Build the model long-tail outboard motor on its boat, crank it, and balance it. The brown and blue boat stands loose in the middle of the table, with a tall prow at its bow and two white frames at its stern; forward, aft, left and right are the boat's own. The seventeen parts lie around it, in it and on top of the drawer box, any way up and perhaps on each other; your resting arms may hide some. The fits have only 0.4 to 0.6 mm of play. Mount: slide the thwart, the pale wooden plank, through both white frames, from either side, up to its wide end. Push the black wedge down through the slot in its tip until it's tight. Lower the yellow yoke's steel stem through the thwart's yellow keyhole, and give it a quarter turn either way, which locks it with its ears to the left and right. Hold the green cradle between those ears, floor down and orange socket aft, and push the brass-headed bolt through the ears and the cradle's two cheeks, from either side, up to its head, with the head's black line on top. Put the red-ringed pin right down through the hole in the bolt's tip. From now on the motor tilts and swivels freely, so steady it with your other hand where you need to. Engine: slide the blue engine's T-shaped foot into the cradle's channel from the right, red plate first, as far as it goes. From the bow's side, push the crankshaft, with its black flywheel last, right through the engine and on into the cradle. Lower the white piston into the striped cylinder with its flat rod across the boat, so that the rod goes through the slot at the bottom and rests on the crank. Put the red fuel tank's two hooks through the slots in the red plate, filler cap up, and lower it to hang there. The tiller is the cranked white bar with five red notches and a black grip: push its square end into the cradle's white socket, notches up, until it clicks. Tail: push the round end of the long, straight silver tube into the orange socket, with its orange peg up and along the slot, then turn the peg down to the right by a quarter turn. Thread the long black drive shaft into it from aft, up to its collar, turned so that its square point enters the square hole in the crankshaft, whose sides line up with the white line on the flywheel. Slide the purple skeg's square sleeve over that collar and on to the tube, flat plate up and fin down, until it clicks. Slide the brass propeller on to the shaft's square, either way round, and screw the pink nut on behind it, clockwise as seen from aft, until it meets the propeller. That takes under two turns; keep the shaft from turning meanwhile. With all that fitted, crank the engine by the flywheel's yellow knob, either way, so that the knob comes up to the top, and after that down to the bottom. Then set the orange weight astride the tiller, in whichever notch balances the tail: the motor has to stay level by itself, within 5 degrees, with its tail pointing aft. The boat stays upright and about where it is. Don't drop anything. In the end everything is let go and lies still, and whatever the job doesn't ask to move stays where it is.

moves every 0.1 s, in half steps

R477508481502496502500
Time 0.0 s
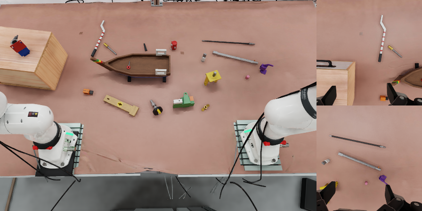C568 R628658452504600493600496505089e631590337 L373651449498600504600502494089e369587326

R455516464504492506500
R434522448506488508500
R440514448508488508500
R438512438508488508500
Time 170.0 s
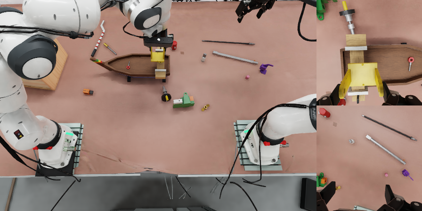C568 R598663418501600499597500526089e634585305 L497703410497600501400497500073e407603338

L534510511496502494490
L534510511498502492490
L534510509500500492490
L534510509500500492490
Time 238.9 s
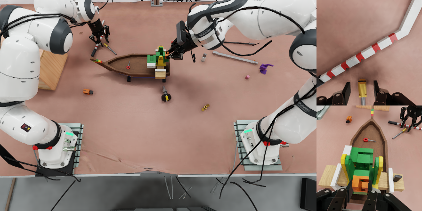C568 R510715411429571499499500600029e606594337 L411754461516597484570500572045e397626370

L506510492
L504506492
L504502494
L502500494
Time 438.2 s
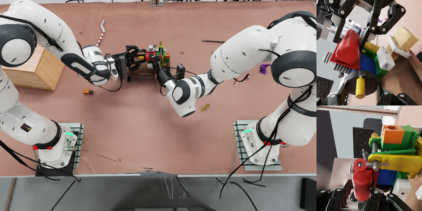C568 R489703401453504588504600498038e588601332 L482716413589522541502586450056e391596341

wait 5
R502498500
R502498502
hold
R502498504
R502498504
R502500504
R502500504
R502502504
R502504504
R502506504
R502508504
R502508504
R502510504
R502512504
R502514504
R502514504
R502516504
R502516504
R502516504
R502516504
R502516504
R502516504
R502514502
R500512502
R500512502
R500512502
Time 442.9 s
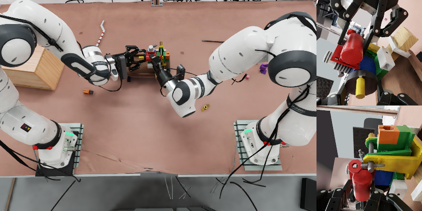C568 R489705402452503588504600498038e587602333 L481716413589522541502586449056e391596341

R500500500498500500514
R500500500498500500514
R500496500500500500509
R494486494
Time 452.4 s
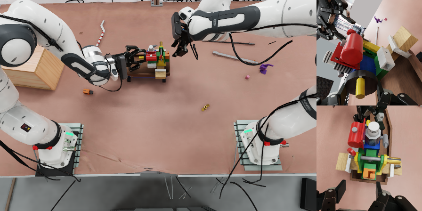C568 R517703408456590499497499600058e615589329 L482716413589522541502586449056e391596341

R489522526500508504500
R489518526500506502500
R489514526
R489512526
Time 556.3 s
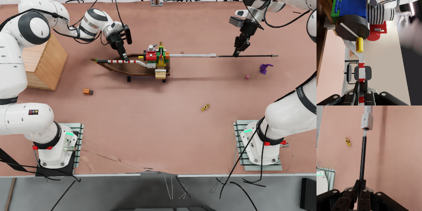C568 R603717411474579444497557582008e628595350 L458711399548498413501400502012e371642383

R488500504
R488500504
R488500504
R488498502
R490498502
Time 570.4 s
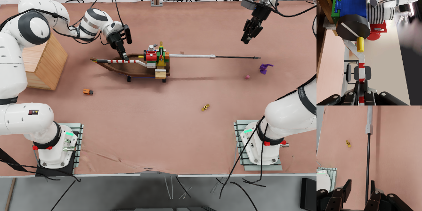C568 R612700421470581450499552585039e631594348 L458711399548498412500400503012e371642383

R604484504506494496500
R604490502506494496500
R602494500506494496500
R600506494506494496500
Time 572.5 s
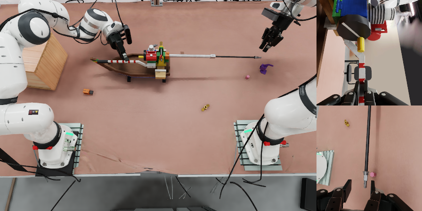C568 R638710416468582453498550587039e637594347 L458711399549498413501400502012e371642383

R516506503504494494500
R512504500504494494500
R506502498
hold
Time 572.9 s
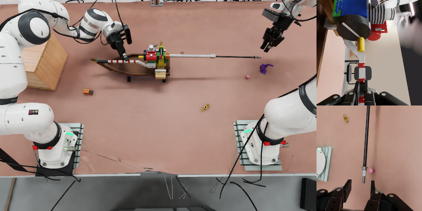C568 R640711416471584453498548588039e637594347 L458711399549498413501400502012e371642383

R496498498
R496496498
R496494498
R496494498
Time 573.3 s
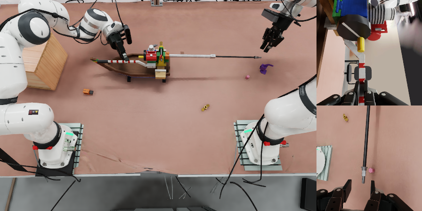C568 R640711416472584453497548588039e637594347 L458711399549498413501400502012e371642383

R498496498
hold
hold
hold
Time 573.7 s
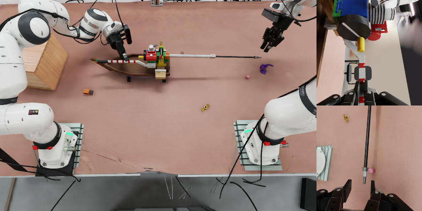C568 R640711416472584454497548588039e636593346 L458711399549498413501400502012e371642383

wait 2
R500514498498502502500
R500526494
R498534488
R494540486
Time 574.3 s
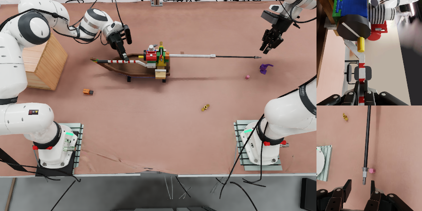C568 R640713415472584454497548588039e636593346 L458711399549498413501400502012e371642383

R492540486
R490536490
R488528494
R488524496
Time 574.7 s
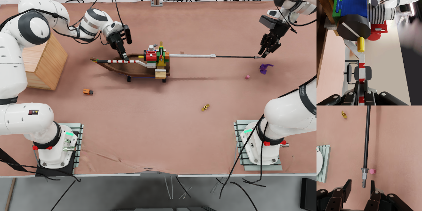C568 R639718412472584453498548588039e636593346 L458711399549498413501400502012e371642383

R488522498
R488522498
R490518500
R490516502
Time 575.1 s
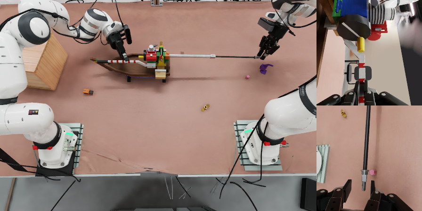C568 R639720410473584453498548588039e636593346 L458711399549498413501400502012e371642383

R490516502
R490514504
R490512506
R492508506500500506500
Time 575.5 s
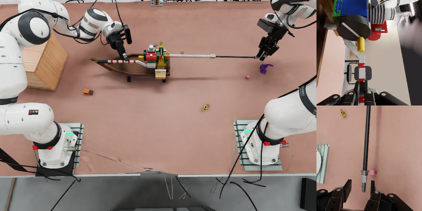C568 R638721410473584453498548588039e636593346 L458711399549498413501400502012e371642383

R492508508500500506500
R492506508
R492506508
R492506508
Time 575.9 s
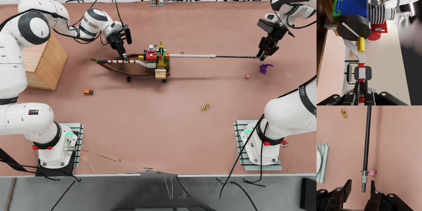C568 R638721410473584453497548588039e636594346 L458711399549498413501400502012e371642383

R492506508
R494506508
R498504508
R502500508
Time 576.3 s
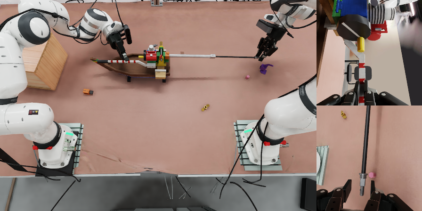C568 R637722410471583453496548587039e636594347 L458711399549498413501400502012e371642383

R502498508
R502496504
R502496502
hold
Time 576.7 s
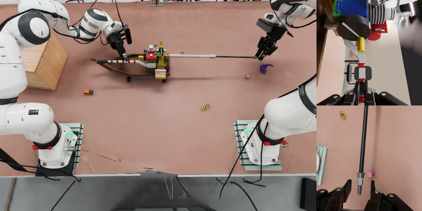C568 R637722411471584453497548588039e636594348 L458711399549498413501400502012e371642383

R502498496
R502498496
R500498496
R500498496
R500498496
R500498496
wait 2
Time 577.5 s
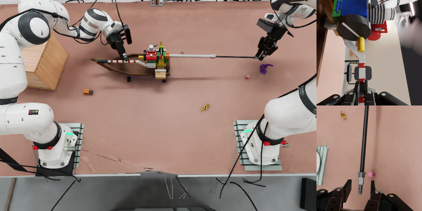C568 R637722411471583453497548588039e636594348 L458711399549498413501400502012e371642383

hold
hold
R500500500500500500461
R500500500500500500461
R500500500500500500462
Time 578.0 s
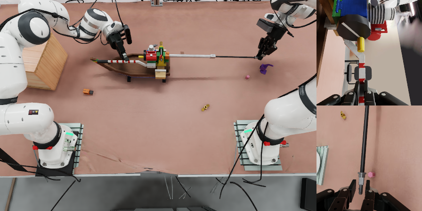C568 R637722411471583453497548587022e636594348 L458711399548498413501400502012e371642383

R500500500500500500478
R500500500500500500490
R500500500500500500491
R500500500500500500491
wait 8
R496500500
R494498500
R488498500
R482498499
R474498499
R464496499
R454496498
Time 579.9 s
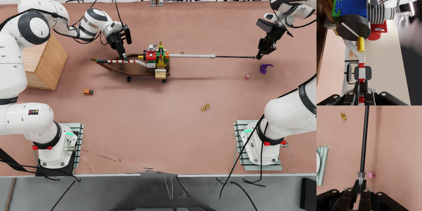C568 R636722411470583453496548587010e636594348 L457711399548498413501400502012e371642383

R446494498
R440494498
R438494496
R434494494
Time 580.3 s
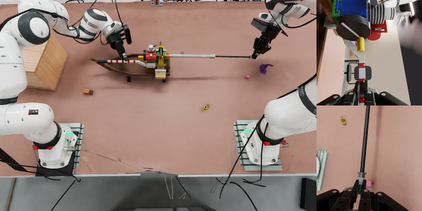C568 R629721411470583452495549587010e634594348 L457711399548498412501400502012e370642383

R434494494
R430492492
R430492492
R430492492
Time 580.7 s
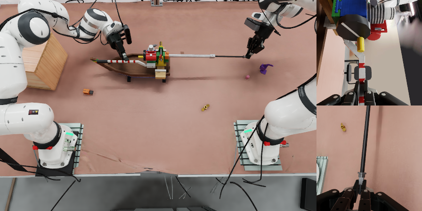C568 R622721412470582451494549587010e633594348 L457711399548498412501400502012e370642383

R430492492
R430494492502504496491
R432494492502504496491
R432494492504504496491
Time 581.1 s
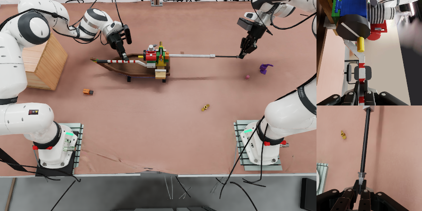C568 R611720411470581450494551586010e630594348 L457711399548498412500400502012e371642383

R434494494504504496491
R436494494504506496491
R436494494504506496491
R440494494506504496491
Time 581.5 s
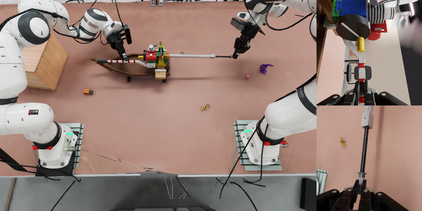C568 R602720411470581450494551586010e628594348 L457711399548498412500400502012e371642383

R442494496506504496491
R446494496506504496491
R448494496504506496491
R454494496504506496491
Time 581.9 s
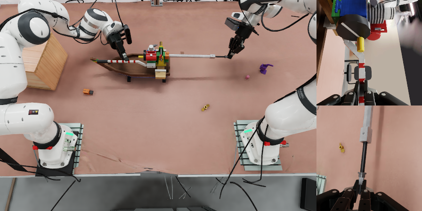C568 R595720411470581450494551586010e627594348 L458711399548498412500400502012e371642383

R458494497504504496491
R470494497504504496491
R472494499504504496491
R472494499504504496491
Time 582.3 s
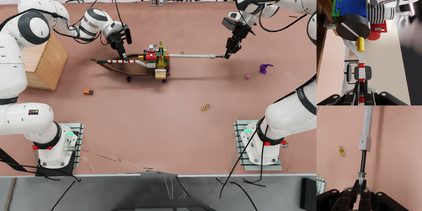C568 R592720410470581450494551586010e626594348 L458711399548498412500400502012e371642383

R474496499504504496491
R474496499504504496491
R476496499504504496491
R476496497504504496491
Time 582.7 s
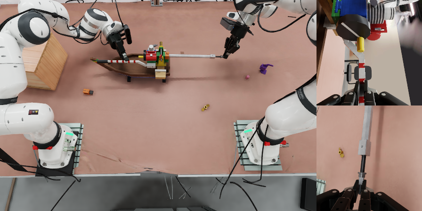C568 R590719410470581450494550586010e626594348 L458711399548498412500400502012e371642383

R478496499504504496491
R478496499504504496491
R480496499504504496491
R482498497504504496491
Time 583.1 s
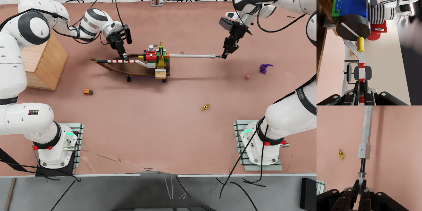C568 R588719410470582450494550586010e625594348 L458711399548498412500400502012e371642383

R486498498504504496491
R488498498504504496491
R488498498504504496491
R488498498504504496491
R490498498504504496491
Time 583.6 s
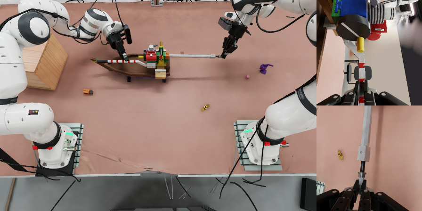C568 R587719411471582451495550587010e625594347 L458711399548498412500400502012e371642383

R494498496
R500498496
R504500496
R504500496
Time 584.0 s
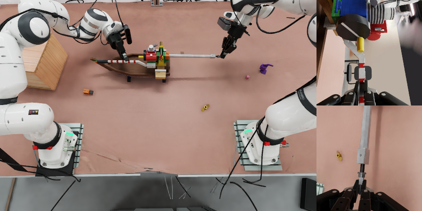C568 R586719410471583452496549587010e625594346 L458711399548498412501400502012e371642383

R504502498
R504502498
R504502500
R504502500
R504502500
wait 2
R502502500
hold
R500500500
R498500500
R496500500
R494500500
R492500500
R492500500
R490500502
R488500502
R488500502
R486500502
R484500501
R484500501
R482500501
R482500501
R482500501
R482500501
R482500501
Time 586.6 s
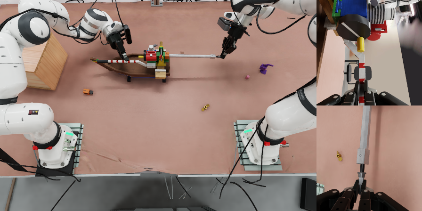C568 R586719410471583453497549587010e625593346 L458711399549498413501400502012e371642383

R484500501
R488500502
R492500504
R496500504
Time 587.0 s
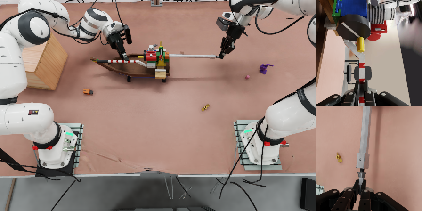C568 R584719410471583453497548587010e624593346 L458711399549498413501400502012e371642383

hold
hold
hold
hold
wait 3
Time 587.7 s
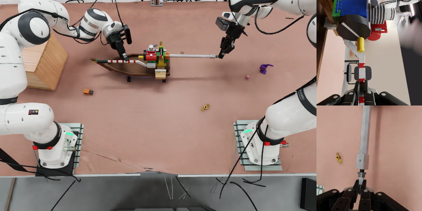C568 R583719410471583453497548587010e624594346 L458711399549498413501400502012e371642383

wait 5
R502500498
R500500498
R498500498
R496498498
R494498498
R494498498
R492498498
R490498498
R490498498
R490498498
R490498498
R490498500
R492498500
R494498500
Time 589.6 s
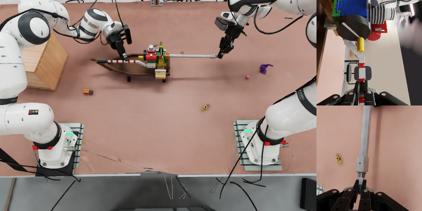C568 R582719410471583453496549587010e624594346 L458711399549498413501400502012e371642383

hold
hold
hold
R498500498498502500518
R498500498498502500518
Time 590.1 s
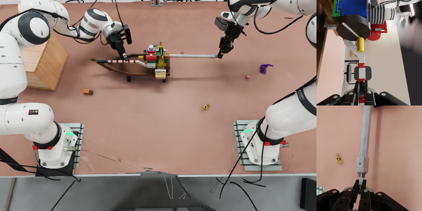C568 R582719410471583452496549587014e624594346 L458711399549498413501400502012e371642383

R498500498498502500518
R504502500500500498509
R508502502
R508502502
R508502502
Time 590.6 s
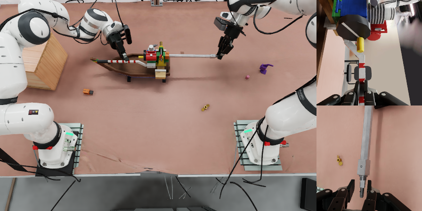C568 R581718410470582452496549587027e624594346 L458711399549498413501400502012e371642383

R508502502
R508502502
R508502502
R508502502
R510496506
R512490510
R512482512
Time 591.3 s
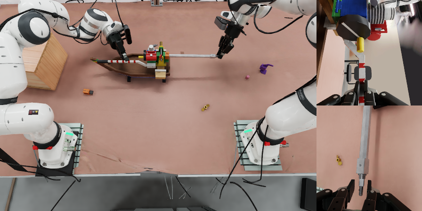C568 R581718411470583453497549587027e624594346 L458711399548498413501400502012e371642383

R514476512
R517468515
R519460517
R523446523
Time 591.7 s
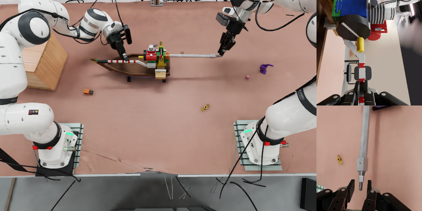C568 R583715413470583453497549587027e624594347 L458711399548498413501400502012e371642383

R527434527
R549436516500500500526
R572442503500500500526
R588448489502500500525
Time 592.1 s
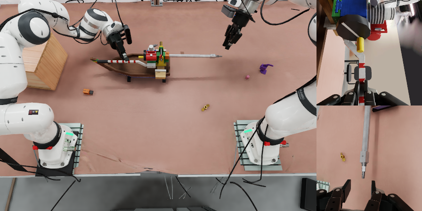C568 R589706418470583452498550587047e626593346 L458711399548498413501400502012e371642383

R573460483502498500513
R575470477508500502500
R577482469512504504500
R589490461516506507500
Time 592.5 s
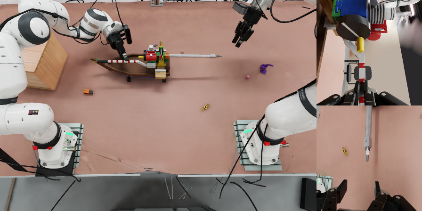C568 R601703418468583454501548588054e629592342 L458711399548498413501400502012e371642383

R575494461516506507500
R577498461520508507500
R577502461522512507500
R583506461526514509500
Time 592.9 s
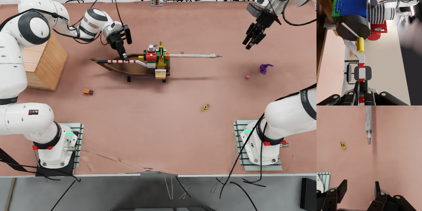C568 R614703415464585462505543590054e632589335 L458711399548498413501400502012e371642383

R565504464524512509500
R565504462524514511500
R563506464524516513500
R569510466526518513500
